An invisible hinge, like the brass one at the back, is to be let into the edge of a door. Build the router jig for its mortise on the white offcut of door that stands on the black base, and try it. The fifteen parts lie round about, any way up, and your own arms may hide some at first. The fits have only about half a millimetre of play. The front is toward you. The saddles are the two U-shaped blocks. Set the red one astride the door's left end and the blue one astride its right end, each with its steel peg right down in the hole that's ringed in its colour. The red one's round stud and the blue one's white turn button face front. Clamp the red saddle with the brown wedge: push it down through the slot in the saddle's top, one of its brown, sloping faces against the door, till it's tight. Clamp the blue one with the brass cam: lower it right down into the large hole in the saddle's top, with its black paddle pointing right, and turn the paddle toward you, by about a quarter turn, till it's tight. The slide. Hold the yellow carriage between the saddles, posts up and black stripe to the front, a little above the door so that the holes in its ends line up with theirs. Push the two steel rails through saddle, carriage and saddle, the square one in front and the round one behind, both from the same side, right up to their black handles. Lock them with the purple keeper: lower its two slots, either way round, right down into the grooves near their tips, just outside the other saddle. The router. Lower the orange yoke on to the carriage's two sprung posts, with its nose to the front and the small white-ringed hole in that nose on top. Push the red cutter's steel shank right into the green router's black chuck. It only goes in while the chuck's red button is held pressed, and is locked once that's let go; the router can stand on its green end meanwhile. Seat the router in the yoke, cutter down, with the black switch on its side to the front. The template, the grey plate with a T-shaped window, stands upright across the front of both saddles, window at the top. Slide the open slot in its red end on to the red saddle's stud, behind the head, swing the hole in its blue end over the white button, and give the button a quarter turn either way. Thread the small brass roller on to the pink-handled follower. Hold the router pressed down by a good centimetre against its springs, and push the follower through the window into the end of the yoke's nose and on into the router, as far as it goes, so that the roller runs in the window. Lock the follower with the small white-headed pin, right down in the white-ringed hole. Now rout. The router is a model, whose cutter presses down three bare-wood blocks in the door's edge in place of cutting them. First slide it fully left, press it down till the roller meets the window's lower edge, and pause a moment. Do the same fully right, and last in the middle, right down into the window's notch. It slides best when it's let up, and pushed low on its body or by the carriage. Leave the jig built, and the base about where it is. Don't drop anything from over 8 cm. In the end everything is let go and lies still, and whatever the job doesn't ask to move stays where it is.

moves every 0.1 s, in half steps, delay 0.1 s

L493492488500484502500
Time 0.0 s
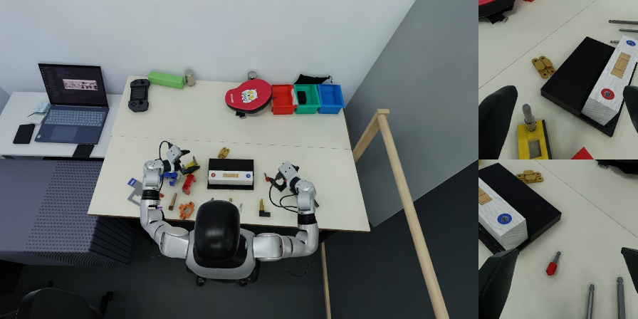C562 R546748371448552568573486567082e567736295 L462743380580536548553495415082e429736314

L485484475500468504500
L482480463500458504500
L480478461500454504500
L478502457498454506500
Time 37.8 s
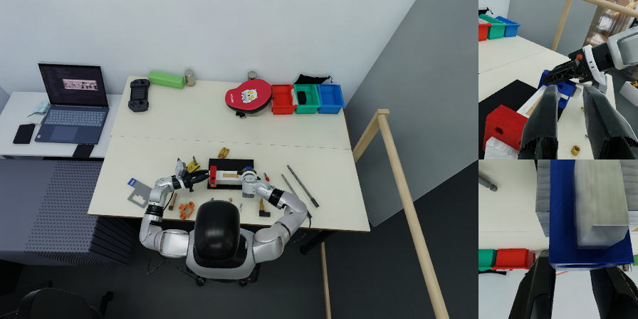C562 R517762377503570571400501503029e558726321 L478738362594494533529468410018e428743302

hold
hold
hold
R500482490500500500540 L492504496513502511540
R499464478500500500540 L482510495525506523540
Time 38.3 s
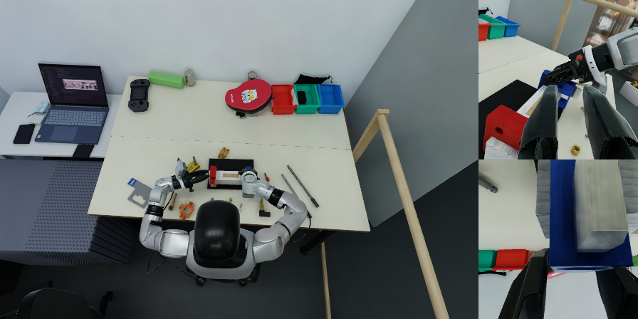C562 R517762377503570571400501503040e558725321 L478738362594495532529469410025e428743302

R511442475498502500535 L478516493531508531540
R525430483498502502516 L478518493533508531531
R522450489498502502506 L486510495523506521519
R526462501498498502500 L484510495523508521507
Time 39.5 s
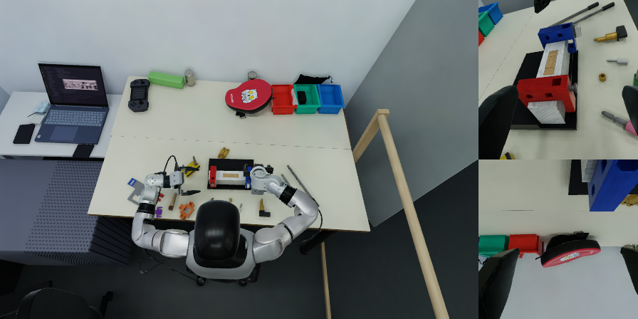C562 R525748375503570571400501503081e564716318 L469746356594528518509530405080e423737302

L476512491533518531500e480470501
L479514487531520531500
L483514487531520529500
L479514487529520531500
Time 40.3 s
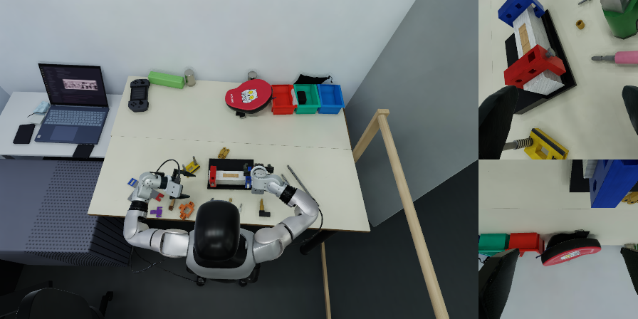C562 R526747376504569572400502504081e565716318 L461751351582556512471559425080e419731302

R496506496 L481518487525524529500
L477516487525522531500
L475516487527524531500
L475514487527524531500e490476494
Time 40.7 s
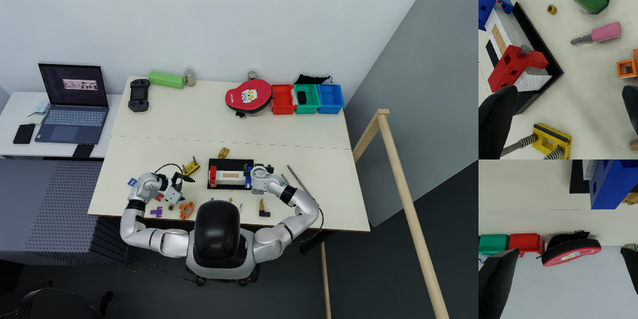C562 R526747376504570572400501504081e565715318 L458755348572569509449562440080e418728302

L473516489525524531500e490476494
L473520485523526533500
L477520485521526531500
L471518485523526533500
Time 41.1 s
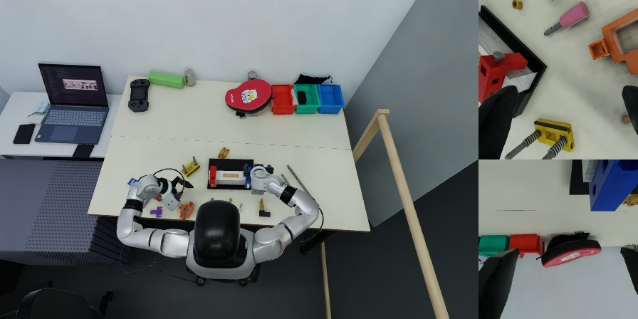C562 R526748375504570571400501504081e565715318 L454759345560580510430558459080e416725301

L469514487523526533500
L467514489521526533500
L467514489522526535500
L465516488520526535500
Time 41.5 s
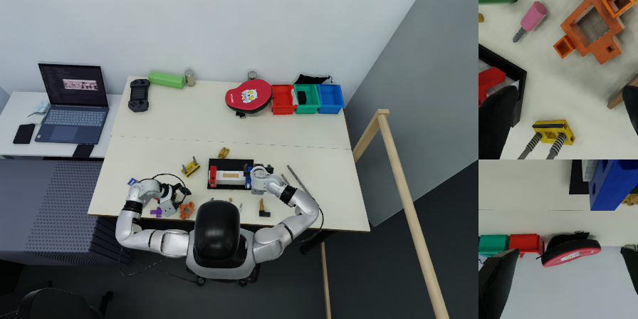C562 R526748375503570571400501504081e565715318 L450762342545589511414546478080e416725299

L463516488520526535500
L461516488520526535500
L461516488518526535500
L462514490515524533500
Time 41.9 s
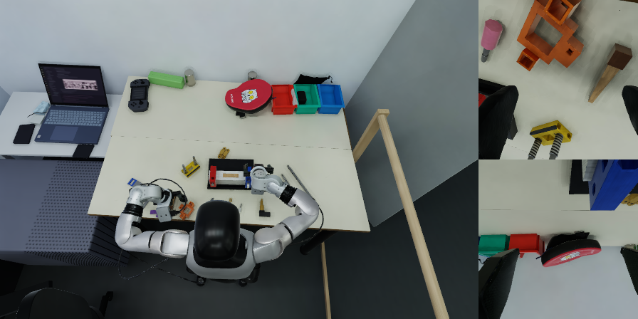C562 R526747375503570571400501504081e565715318 L444766339528595514404529498080e416726297

L466510492513520529500
L470508493511516526500
L480502497509510516500e494488490
L482502499507508512500e494484492
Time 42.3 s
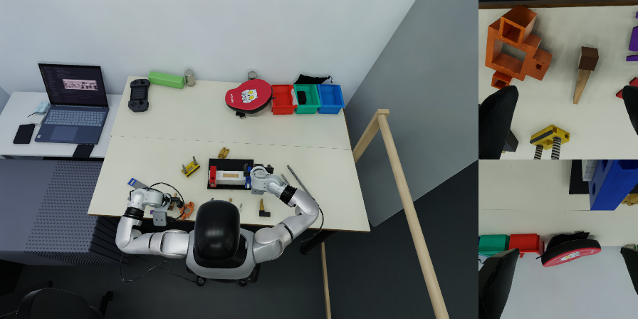C562 R526747375503570571400501504081e565715318 L439768337516597518402514512080e416727295

L480504499505506514500
L482506499505508514500
L480504495505508516500
L478504495507508516500
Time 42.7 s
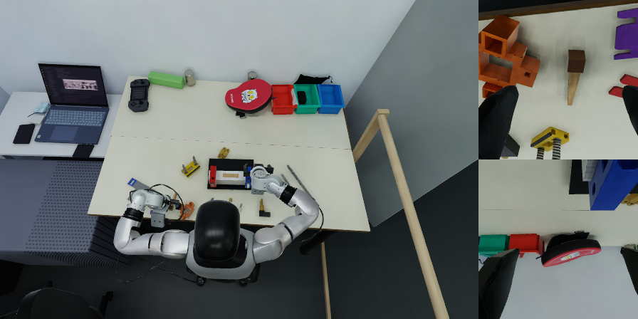C562 R526747375503570571400501504081e565715318 L437769336509598520402505519080e415726294

L484502497505504512500
L488500501502502506500e494484494
L492498500e494480496
L492502500
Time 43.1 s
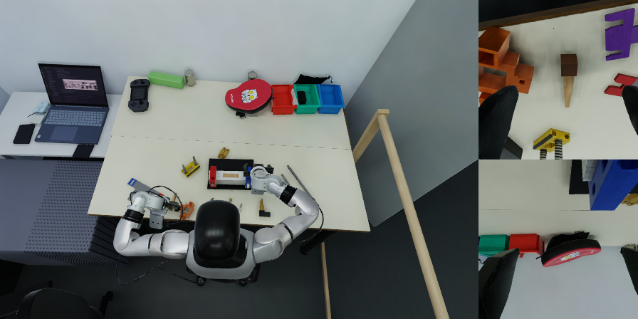C562 R526747375503570571400501504081e565715318 L435769336505597522403500523080e415726293

hold
L496502500
L496502500
hold
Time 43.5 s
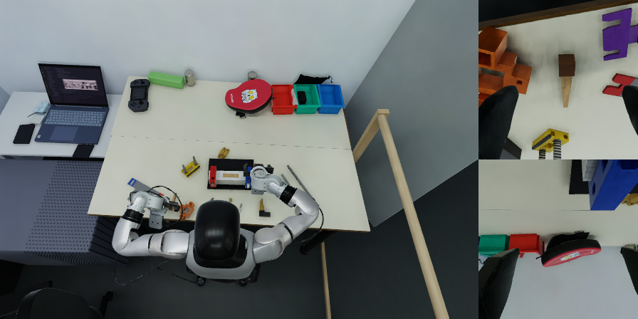C562 R526747375503570571400501504081e565715318 L435769336505597522403500523080e415725293

hold
hold
hold
L500516502500500500460
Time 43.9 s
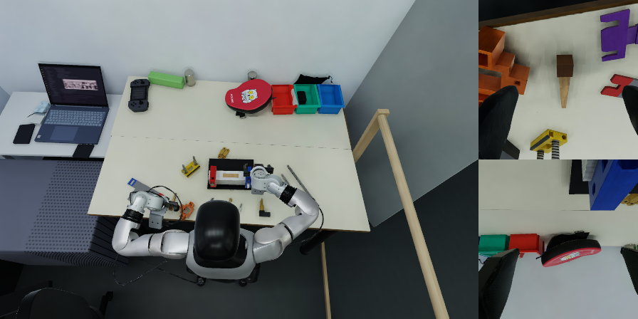C562 R526747375503570571400501504081e565715318 L435769336505598522402500522080e415725293

L502530504500500500460
L502534504500500500462
L498528506500500502481e504510500
L498524504500500502493e498498500
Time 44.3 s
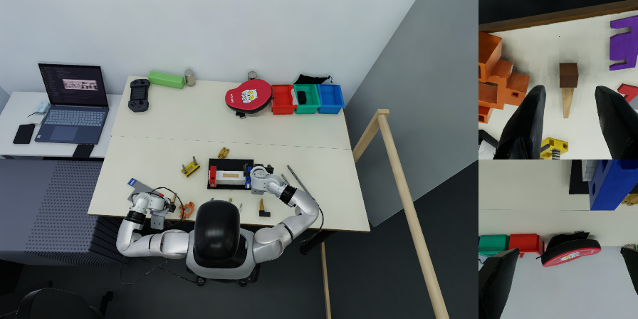C562 R526747375503570571400501504081e565715318 L435774336506598521402501521034e416729293

L498516506
L504514504
L504514504
L502516504e496490500
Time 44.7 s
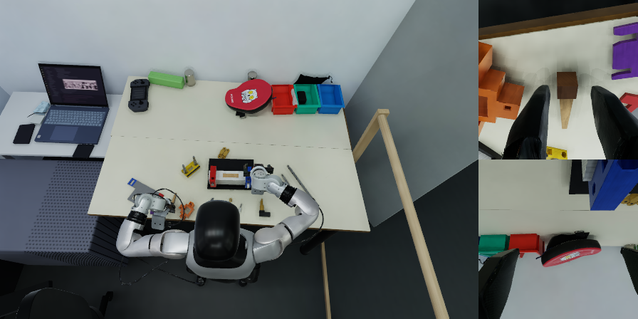C562 R526747375503570571400501504081e565715318 L435777337505598521402500521031e416729293

L502516504e494482502
L502512504
L508508504
L502502504
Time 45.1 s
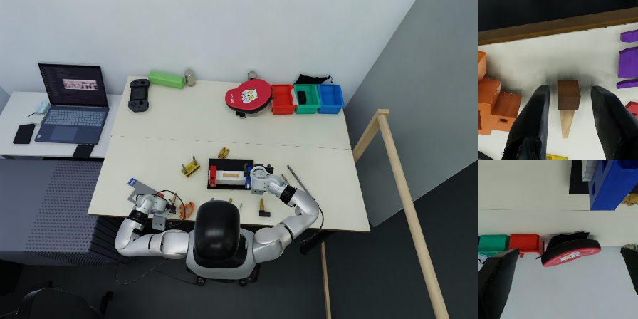C562 R526747375503570571400501504081e565715318 L435780337504598521402500521031e416728293

hold
hold
hold
hold
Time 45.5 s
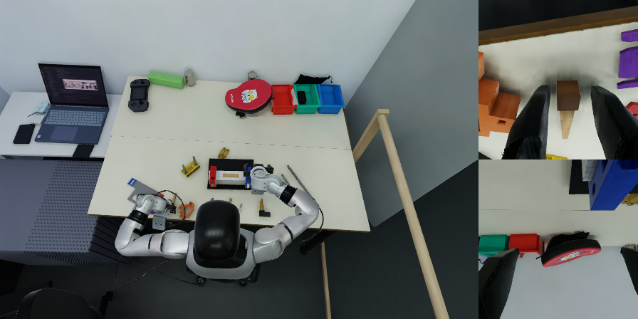C562 R526747375503570571400501504081e565715318 L435780337504598521402500521031e416728293

hold
L502498500500500500469
L502498500500500500469
L502500500500500500483
L502500500500500500485
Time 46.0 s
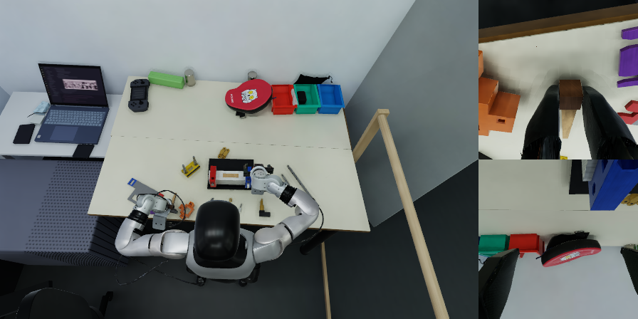C562 R526747375503570571400501504081e565715318 L435780338504598522402499521015e416728293

L502500500500500498485
L502500500500500498485
hold
hold
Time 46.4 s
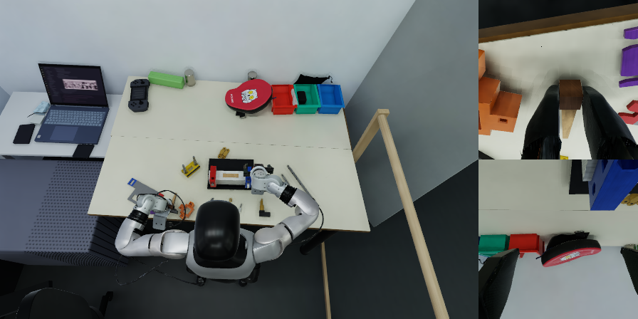C562 R526747375503570571400501504081e565715318 L435780338505598521402500521015e416728293

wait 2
R492500492488506511500 L500484500500498498490
R483500485479514521500 L502466500498494494490
R477500479471520531500 L514460503495486480490
R475498479469522533500 L522464509493478470490
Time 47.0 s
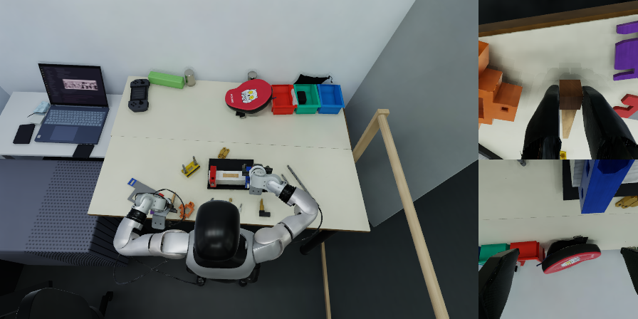C562 R523747374501575566400494508081e564715319 L435777337506598521402502519015e415725293

R475498479469522531500 L529466515490472464490e493464514
R475498477467522531500 L531464517488470464490e495464518
R475498477467522531500e496484508 L539464514484470463490
R475498477467522533500e498480506 L543464516482468463490
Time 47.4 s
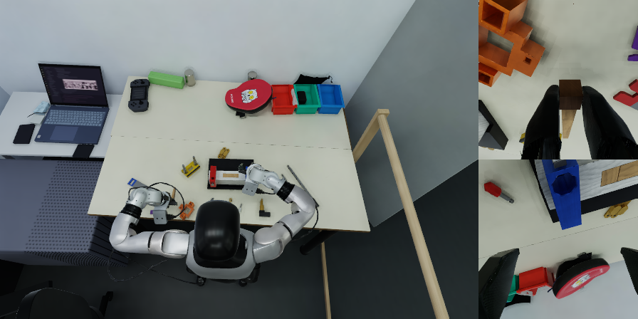C562 R519747371495584554404481521081e562716321 L438771340518596519402517506015e414720295

R475502475467522531500 L541460518480468465490
R475506473465522534500 L541460518478468465490
R475500477467522531500 L543460518479468467490
R475498477467522533500 L543460520477468467490
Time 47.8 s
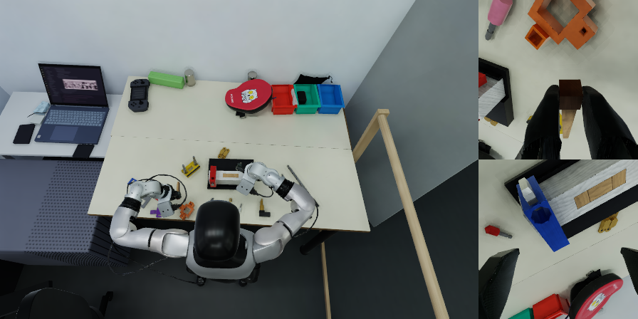C562 R514747366483591537414468539081e561713322 L447763345536592515409538484015e414717300

R475498477467520531500e502488500 L543458520477470467490
R475498477467520533500e504486498 L543458522475470467490
R473498477467520531500 L545458524475470467490
R473502475465522534500 L545456526473470469490
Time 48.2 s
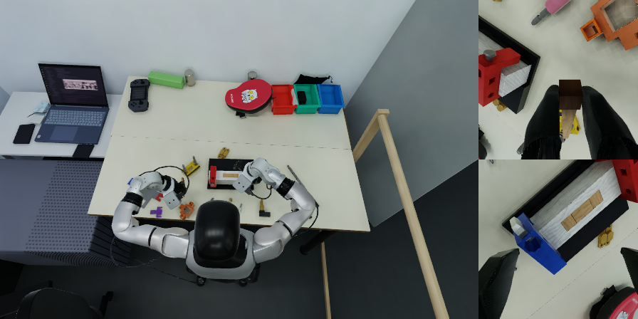C562 R509746363469592523426461555081e561713322 L454756349550586511422550464015e415716304

R473498477467522531500 L545456526473470469490
R471494477469522533500 L545458526473472469490
R471494479469522533500 L543460524471472469490
R471494477469520533500e506506494 L543458524471474471490
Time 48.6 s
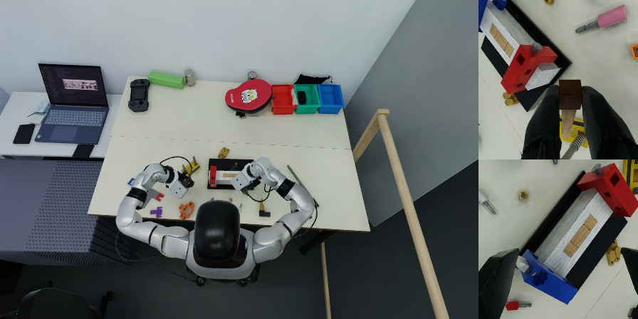C562 R505746359455588511442461572081e561715322 L462749353563577508439555443015e417717309

R469492477469520533500e506506494 L541460524469474471490
R471494477467520533500 L543462524469476471490
R473496477467520533500 L541464522469476471490
R471492477469520533500 L539464522469478471490
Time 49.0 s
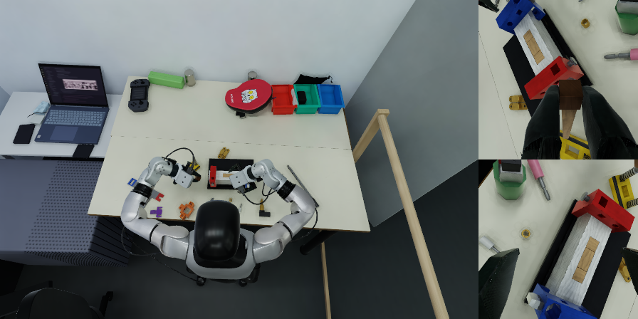C562 R500746356439579502459466585081e562717320 L470743357574567505457552426015e420718313

R471490477469520533500 L537468520467480471490
R469490477469520533500 L535470518467480471490e513492519
R479490485479512523500 L531474515467482471490e511492516
R490492492490504510500 L531476513467482471490
